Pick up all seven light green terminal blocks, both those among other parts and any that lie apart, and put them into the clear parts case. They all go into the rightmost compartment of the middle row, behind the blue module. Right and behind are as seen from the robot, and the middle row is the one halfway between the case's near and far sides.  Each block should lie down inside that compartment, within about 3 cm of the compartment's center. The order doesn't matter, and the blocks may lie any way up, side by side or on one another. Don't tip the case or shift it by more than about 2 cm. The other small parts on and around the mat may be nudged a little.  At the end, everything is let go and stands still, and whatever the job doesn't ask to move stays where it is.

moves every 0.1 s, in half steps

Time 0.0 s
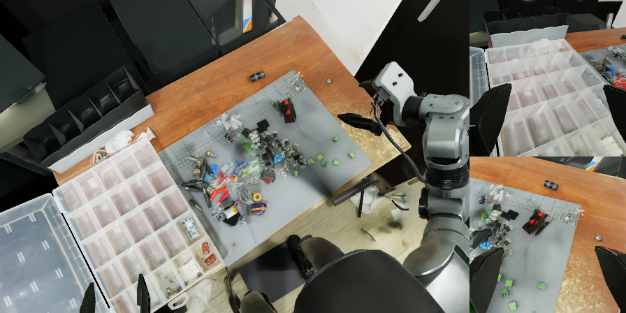C573 R556650324435560546560504580082e592644270 L446650239485525596598494517082e489662191

R501514498498500499460
R502530494498500496460
R503560490490500483460
R505578486483498472475
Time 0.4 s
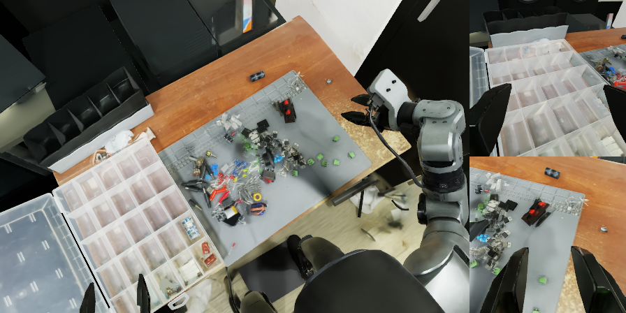C573 R556657323438566543560504580032e592645268 L446650239485525596598494517082e489662191

R505592484479496462488
R508602483472498457500
R509590482477500460500e501490508
R510578483481500468500e499494504
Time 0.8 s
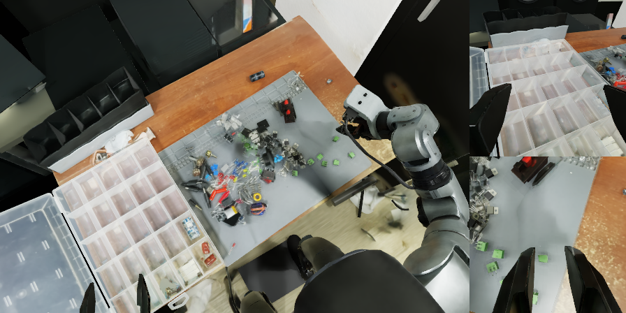C573 R557671320454582533560501580025e591645269 L446650239485525596598494517082e489662191

R506554479489498484500
R504540481493500492500
R500518490
R496504499
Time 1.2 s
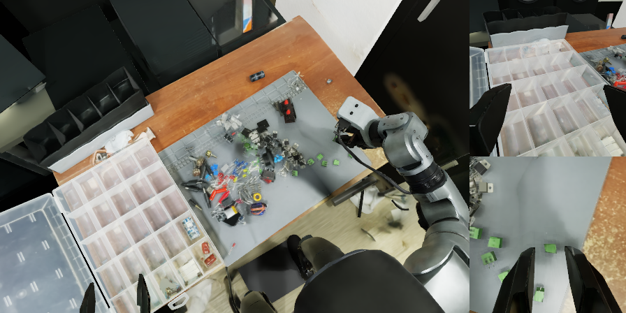C573 R559680317460587528560501580025e592646268 L446650239485525596598494517082e489662191

hold
hold
hold
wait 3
R499506502502498501500
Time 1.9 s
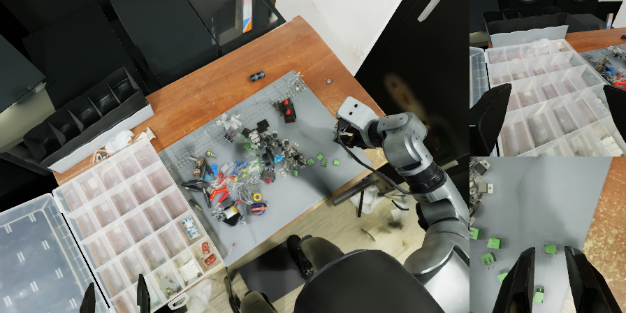C573 R558680317460587529560501580025e592646268 L446650239485525596598494517082e489662191

R499516502
R502524501499496502500
R503528502
R504526501
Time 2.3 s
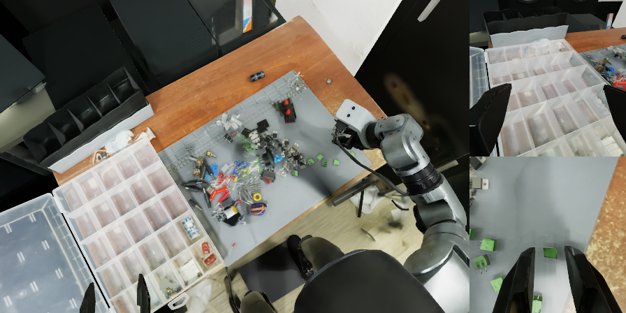C573 R558684317459587528558501581025e591647267 L446650239485525596598494517082e489662191

R503522500
R503516500
R503510500
R503506500
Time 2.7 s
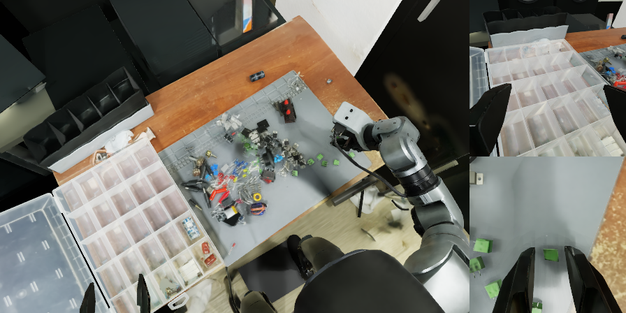C573 R558686317459587527558502581025e590648266 L446650239485525596598494517082e489662191

R503504500
R503502500500500500482
R501500498500500500482
R501500498500500500491
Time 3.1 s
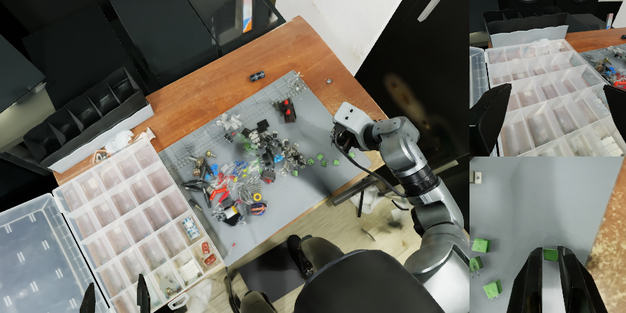C573 R558686317459587528558502582012e590648266 L446650239485525596598494517082e489662191

R501500498500500500495
R501500498500500500495
hold
hold
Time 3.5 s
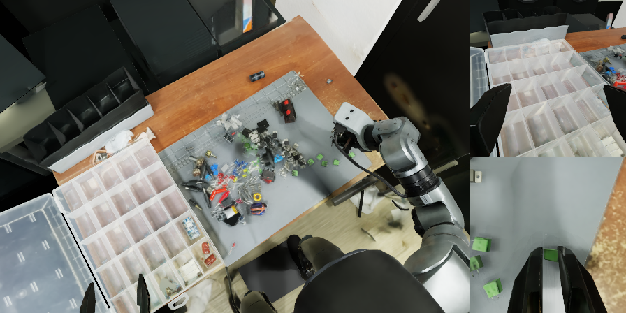C573 R558686317459587528558501581012e591648265 L446650239485525596598494517082e489662191

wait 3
R500488500
R500474500
R490452497503496500490
R476438495506490499490
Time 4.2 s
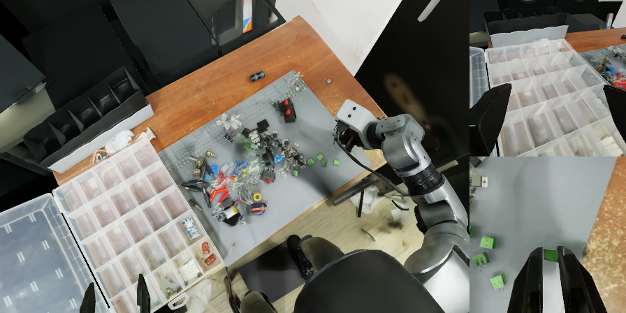C573 R559683317460587528558501581012e591647266 L446650239485525596598494517082e489662191

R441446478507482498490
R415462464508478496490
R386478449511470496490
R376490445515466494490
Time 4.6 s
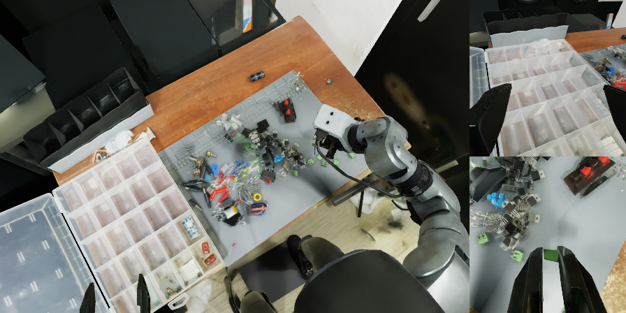C573 R541674311455585526544495590012e586646272 L446650239485525596598494517082e489662191

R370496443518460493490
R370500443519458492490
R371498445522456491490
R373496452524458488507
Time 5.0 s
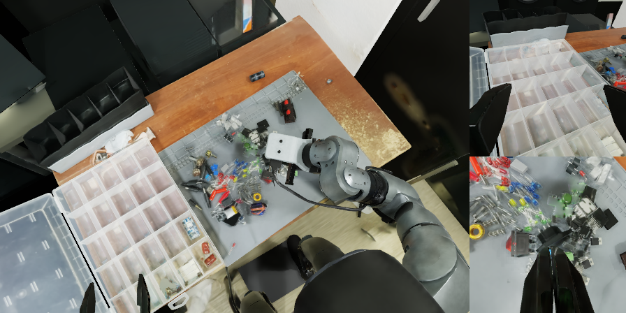C573 R520673301450584522521488597000e572649274 L446650239485525596598494517082e489662191

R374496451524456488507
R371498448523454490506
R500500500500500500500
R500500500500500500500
